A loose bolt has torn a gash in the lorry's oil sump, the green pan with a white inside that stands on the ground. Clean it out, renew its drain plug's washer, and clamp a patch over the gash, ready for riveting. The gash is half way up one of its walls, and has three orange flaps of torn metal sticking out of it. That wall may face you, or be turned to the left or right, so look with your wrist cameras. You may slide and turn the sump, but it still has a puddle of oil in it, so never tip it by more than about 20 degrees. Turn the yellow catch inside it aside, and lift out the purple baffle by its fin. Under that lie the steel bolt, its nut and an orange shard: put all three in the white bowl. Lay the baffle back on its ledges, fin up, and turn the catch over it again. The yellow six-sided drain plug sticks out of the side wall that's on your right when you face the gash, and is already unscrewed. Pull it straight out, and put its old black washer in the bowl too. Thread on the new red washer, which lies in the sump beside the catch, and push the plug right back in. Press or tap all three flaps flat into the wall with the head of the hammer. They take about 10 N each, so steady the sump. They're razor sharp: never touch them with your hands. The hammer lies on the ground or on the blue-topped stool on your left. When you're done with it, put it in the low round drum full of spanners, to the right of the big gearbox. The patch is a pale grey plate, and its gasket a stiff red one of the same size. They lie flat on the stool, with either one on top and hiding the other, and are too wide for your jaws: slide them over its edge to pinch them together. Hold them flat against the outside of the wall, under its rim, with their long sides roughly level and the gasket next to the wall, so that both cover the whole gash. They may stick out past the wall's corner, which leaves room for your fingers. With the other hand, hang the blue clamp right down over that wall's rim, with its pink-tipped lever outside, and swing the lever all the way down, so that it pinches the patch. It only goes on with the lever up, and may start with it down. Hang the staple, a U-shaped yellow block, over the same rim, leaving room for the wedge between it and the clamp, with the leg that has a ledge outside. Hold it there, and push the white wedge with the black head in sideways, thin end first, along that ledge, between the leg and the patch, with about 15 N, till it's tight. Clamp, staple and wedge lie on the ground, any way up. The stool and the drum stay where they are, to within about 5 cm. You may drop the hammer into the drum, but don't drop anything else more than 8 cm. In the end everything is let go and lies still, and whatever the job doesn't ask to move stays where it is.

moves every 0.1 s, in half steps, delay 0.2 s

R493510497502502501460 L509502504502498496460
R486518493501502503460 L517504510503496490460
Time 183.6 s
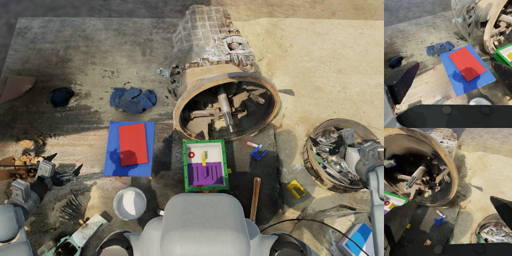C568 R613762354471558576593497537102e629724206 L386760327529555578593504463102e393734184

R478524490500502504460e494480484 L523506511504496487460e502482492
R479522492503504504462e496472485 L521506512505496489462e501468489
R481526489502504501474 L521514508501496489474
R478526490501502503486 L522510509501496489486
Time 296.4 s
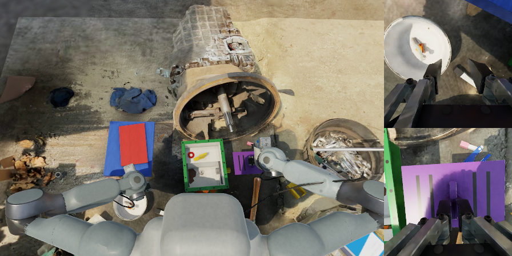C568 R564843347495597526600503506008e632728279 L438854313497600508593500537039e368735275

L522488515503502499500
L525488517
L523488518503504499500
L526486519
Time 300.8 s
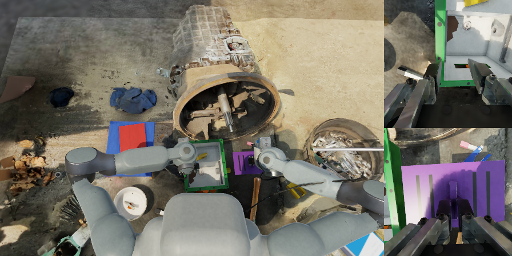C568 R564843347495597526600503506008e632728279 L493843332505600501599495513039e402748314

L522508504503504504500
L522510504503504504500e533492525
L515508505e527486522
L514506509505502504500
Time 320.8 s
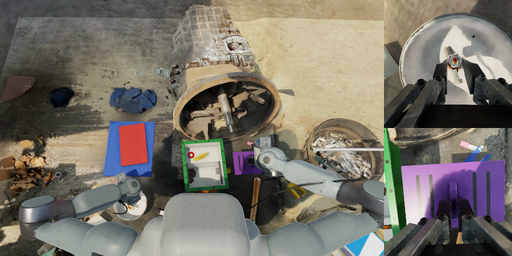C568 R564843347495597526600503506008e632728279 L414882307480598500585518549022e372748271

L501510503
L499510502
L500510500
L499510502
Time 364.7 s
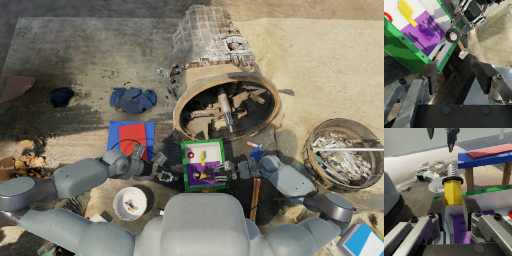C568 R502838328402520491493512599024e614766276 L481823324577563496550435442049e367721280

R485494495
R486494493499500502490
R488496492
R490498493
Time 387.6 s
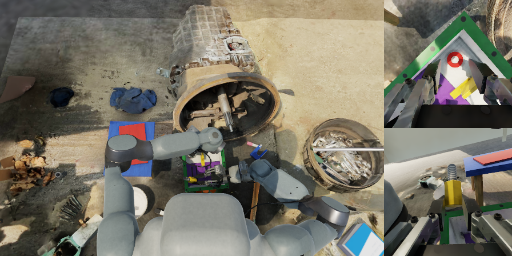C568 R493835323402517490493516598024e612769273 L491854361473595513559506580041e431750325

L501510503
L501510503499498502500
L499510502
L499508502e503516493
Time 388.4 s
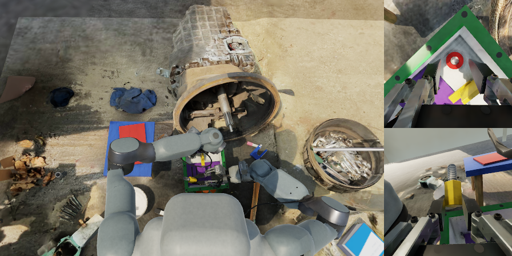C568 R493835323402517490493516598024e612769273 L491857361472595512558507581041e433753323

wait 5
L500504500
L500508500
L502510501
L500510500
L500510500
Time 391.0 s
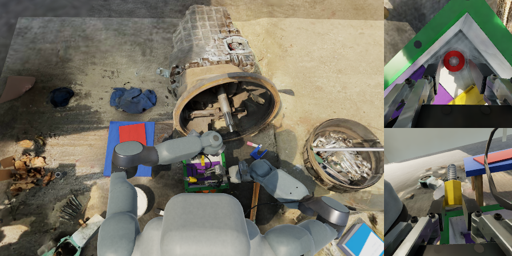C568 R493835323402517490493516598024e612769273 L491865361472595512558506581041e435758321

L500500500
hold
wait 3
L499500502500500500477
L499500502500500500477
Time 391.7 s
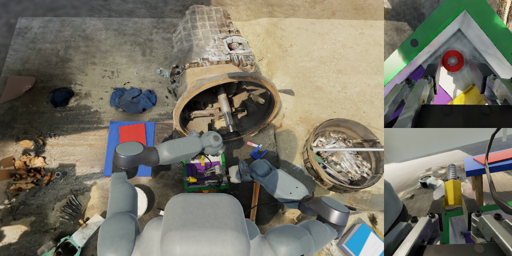C568 R493835323402517490493516598024e612769273 L492866361472595512558506581038e436758321

L497500501500500500484
L499500502500500500487
L499500502500500500487
L499500502500500500487
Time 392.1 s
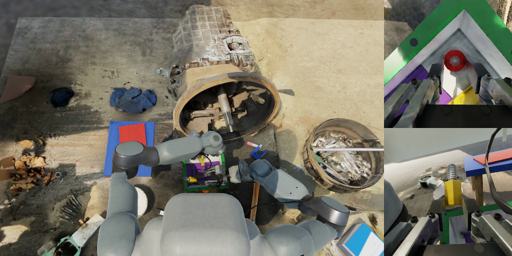C568 R493835323402517490493516598024e612769273 L491864361472595512558507581032e434755323

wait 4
L502454501
L504408502
L510390516508510497490
L511398519512518497490
L506430520514526498490
L507456528517534497490
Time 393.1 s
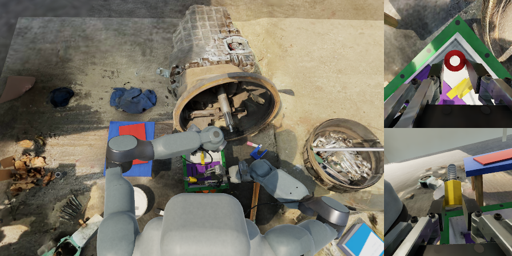C568 R493835323402517490493516598024e612769273 L491847364473595517562504578032e430749325

L500474527517534497490
L499474524517532497490
L501474525519534498490
L503474526519534498490
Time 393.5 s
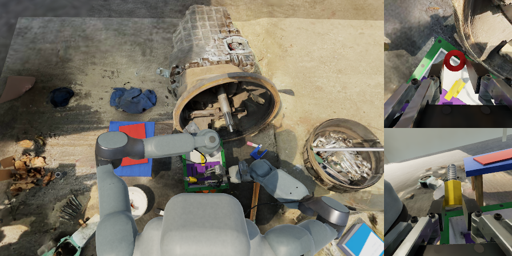C568 R493835323402517490493516598024e612769273 L492840371481592535579493561032e422742326

L501474521517532497490e458468495
L499472521518534495490e452466493
L495470515516534494490
L495472506512532493490
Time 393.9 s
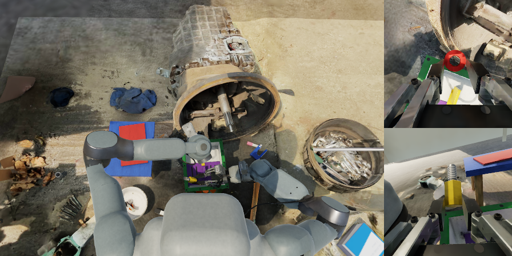C568 R493835323402517490493516598024e612769273 L492834377494586551591484538032e413737324

L496470498512534488490
L493468492511534487490
L487468476507532486490
L491464469505532480490e413486432
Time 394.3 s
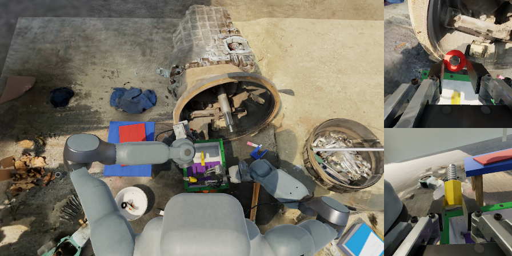C568 R493835323402517490493516598024e612769273 L490829378514581557596474513032e398732317

L486466455500530478490e410488419
L484466446496526476490
L489474453497518483490
L491484467498512490490
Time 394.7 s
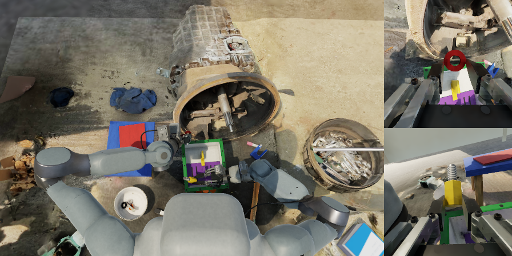C568 R493835323402517490493516598024e612769273 L488822370539576552591459492032e383727304

L499488471498512490490
L492488474498510490490
L493488472498510490490
L496490480499506493490
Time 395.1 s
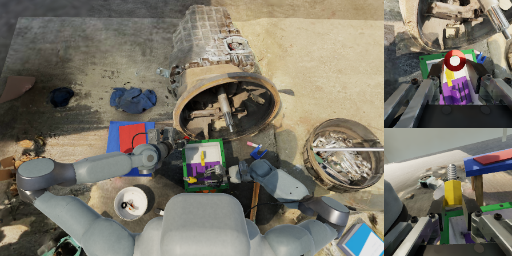C568 R493835323402517490493516598024e612769273 L486819364549574547586452485032e375725295

L494494480500506496490
L498494472501510494490
L492496470499510493490e482504463
L493498468499510493490e482506463
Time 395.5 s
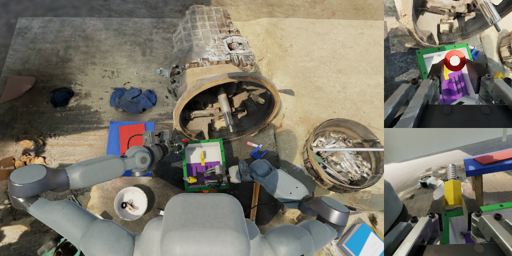C568 R493835323402517490493516598024e612769273 L485818359555571544583448480032e371723289

L494496471499510493490
L497496470499510493490
L497498483500506496490
L497504479499506497490
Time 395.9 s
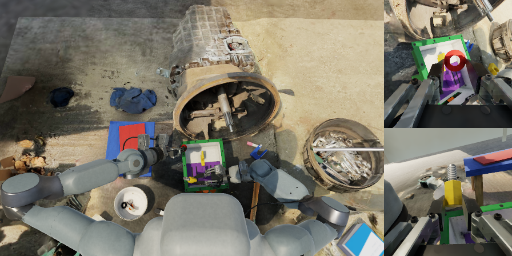C568 R493835323402517490493516598024e612769273 L484817353562568539578443474032e368723283

L495502473502508496490
L493506468502508496490
L496506467501508494490
L496504467501510494490
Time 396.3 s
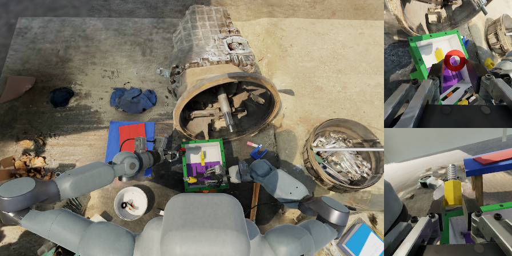C568 R493835323402517490493516598024e612769273 L483817349566566536575442470032e367722279

L492506470500510496490
L492506470500508496490
L492508470502508496490
L494510471502508496490
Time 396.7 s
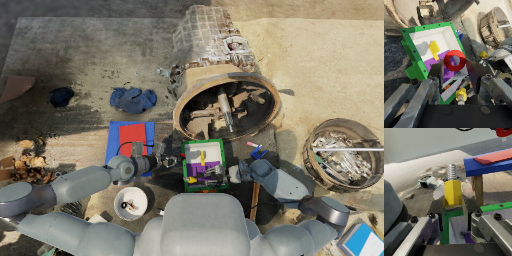C568 R493835323402517490493516598024e612769273 L482818343571563532570438464032e365722276

L494510471504508497490
L493512472503508499490e495508478
L494510471501506498490e494508480
L495508473502506496490
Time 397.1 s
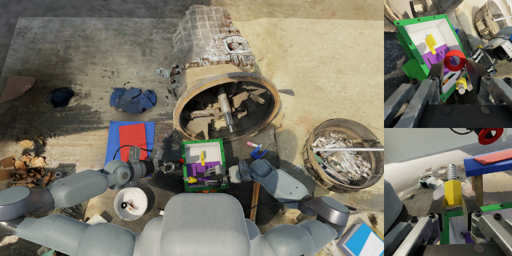C568 R493835323402517490493516598024e612769273 L481820336575560528566438458032e364722272

L496508471504508497490
L495510473504508497490
L496508476502506496490
L494510480501504498490
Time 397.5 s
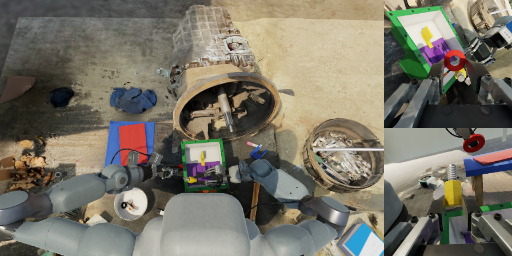C568 R493835323402517490493516598024e612769273 L481821331577558525562437453032e364722270

L496510480503504499490
L498508481503504499490
L497508483503504499490
L496506485
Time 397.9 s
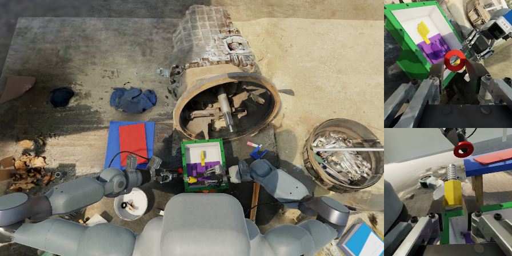C568 R493835323402517490493516598024e612769273 L480822327579556524560437450032e363722268

L496506485500504500490
L500504487
L498506490501502498490
L499504488503502499490
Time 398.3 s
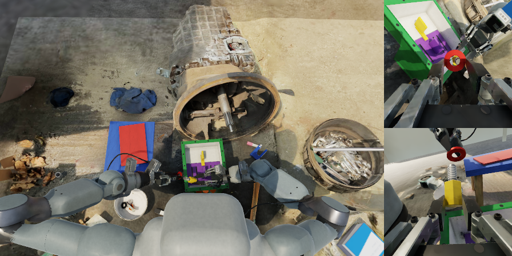C568 R493835323402517490493516598024e612769273 L480823325580556522558437448032e363722268

L497506488502504501490
L501504489
L500504491501502498490
L499504488
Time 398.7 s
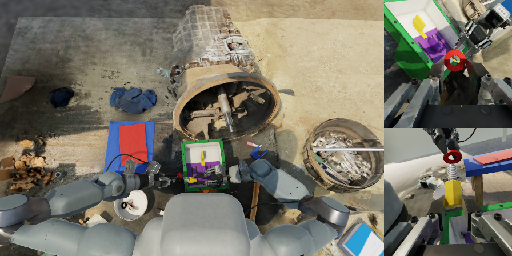C568 R493835323402517490493516598024e612769273 L479824323580555521557438446032e363722268

L499506488501502498490
L499504488501504498490
L498504490
L498504490502502501490
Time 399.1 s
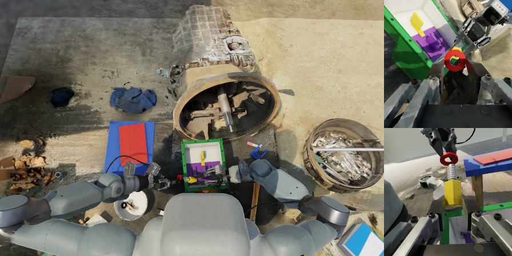C568 R493835323402517490493516598024e612769273 L479825321582554520555437445032e363722267

L500504491
L501500494
L502498496
hold
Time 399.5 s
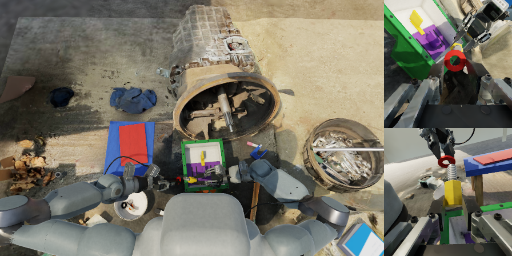C568 R493835323402517490493516598024e612769273 L479825320582554520555438444032e363722267

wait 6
L504500502
L506500505
L510498507
L510498507
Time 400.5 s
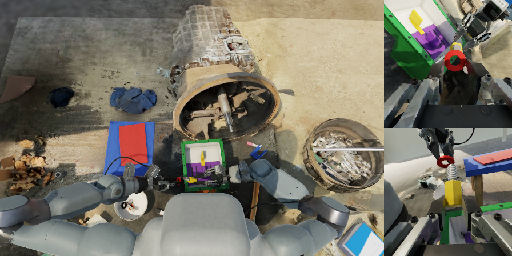C568 R493835323402517490493516598024e612769273 L479825320582554520555438444032e363722267

L510498507
L509498509
L509496509500502500490
L509496509
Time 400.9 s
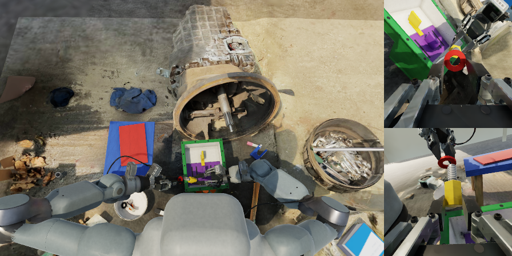C568 R493835323402517490493516598024e612769273 L481825321582554520555438444032e363723269

L508498511
L508498511
L505498509
L504500506
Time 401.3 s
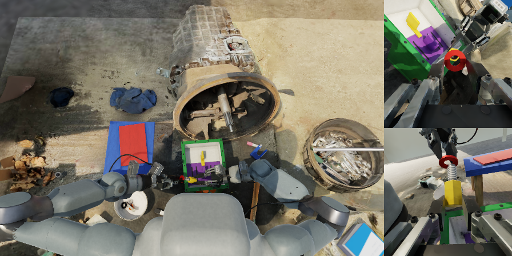C568 R493835323402517490493516598024e612769273 L482825322582554519554438443032e364724270

L506504505
L509504504
L510504503499500502490
L507504503
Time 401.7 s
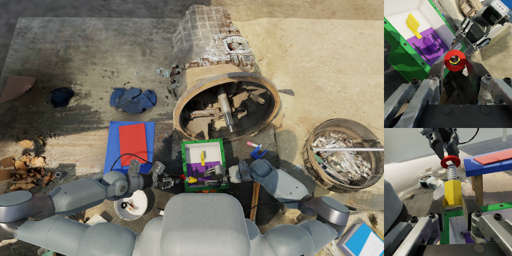C568 R493835323402517490493516598024e612769273 L484825323582554519554438443032e364724271

L511502501
L510504503
L509506500
L507508499
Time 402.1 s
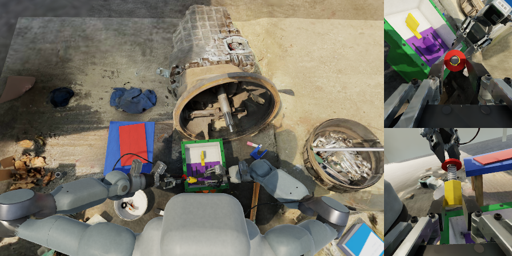C568 R493835323402517490493516598024e612769273 L485826323581555519555439443032e365725273

L509508500
L504504500
L504504500
L506506501
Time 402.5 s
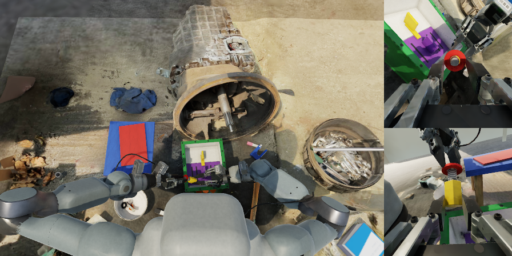C568 R493835323402517490493516598024e612769273 L486827323581555519555439443032e365726274

L509508500
L509508500
L507508499
L507506499
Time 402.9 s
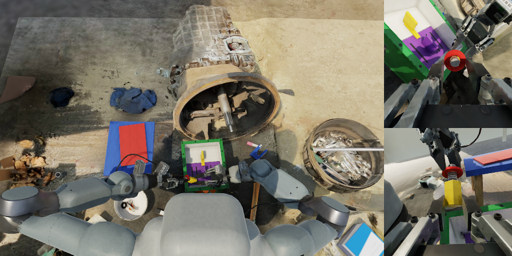C568 R493835323402517490493516598024e612769273 L488829323581555519555439443032e366727275

L509508500
L509508500
L507506499
L507506499
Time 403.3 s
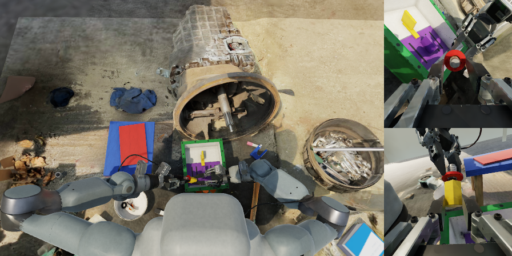C568 R493835323402517490493516598024e612769273 L489830323581555519555439443032e367728277

L506504501
L503502499
hold
hold
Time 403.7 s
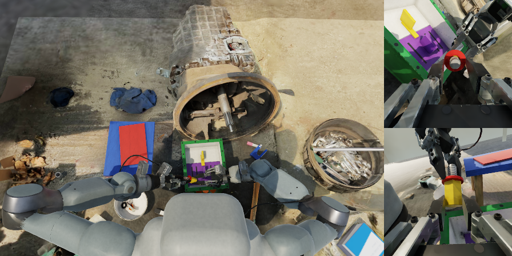C568 R493835323402517490493516598024e612769273 L490831323581555519555439443032e367729278

L502502501500500500515
L502502501500500500515
L500500500500500500512
hold
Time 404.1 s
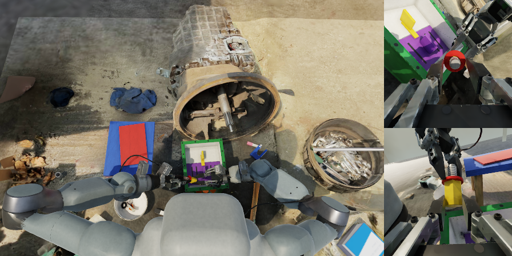C568 R493835323402517490493516598024e612769273 L490831323581555519555439443043e367729278

hold
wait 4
L492492503
L482484505
L480480506502502501500
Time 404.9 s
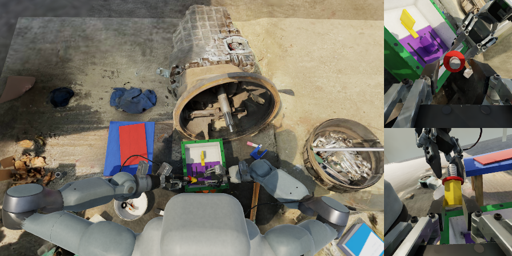C568 R493835323402517490493516598024e612769273 L489830323581555519555439444046e367728276

L481478507
L482476509
L480476508502502501500
L480478508
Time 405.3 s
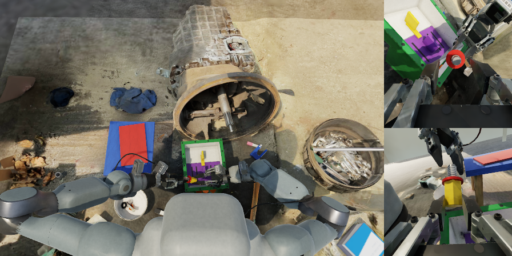C568 R493835323402517490493516598024e612769273 L484826324581556518555439443046e365725273

L488482507
L499492515505506503500
L507500523508512506500
L509502533510512507500
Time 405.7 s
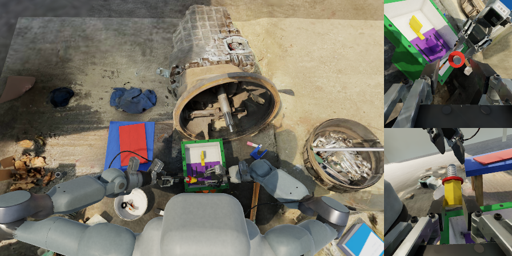C568 R493835323402517490493516598024e612769273 L482824325581557517555440441046e364723272

L506504534510512507500
L505504531510512507500
R509496509 L506504529508510506500e508514515
R517492515503500499490 L506502525506508505500e507514512
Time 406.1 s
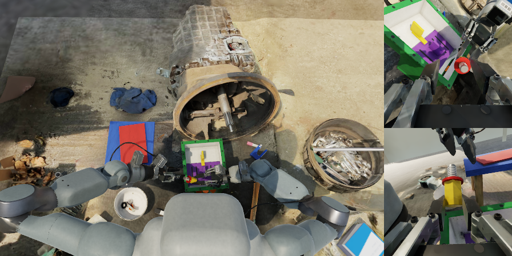C568 R493835323402517490492516598024e613769273 L483825331579560514552448432046e366725277

R525492523505502498490 L506504520505506504500
R523492522 L507504519505506504500
R522492519505500498490 L507502521506508505500
R523492522 L507502521506508505500
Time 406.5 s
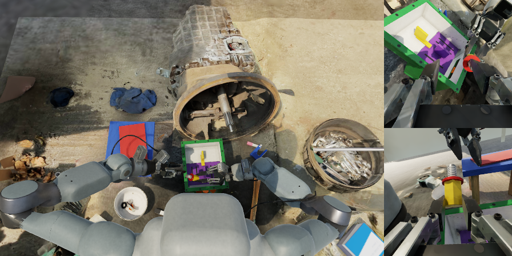C568 R497834326402518490493514599024e614768274 L484827334577562512550451429046e367727279

R523490522505502498490 L505502522506508505500
R519492520 L504502520507506503500
R521492517504500497490 L506502520507506503500
R522492519504500497490 L507504519505508504500
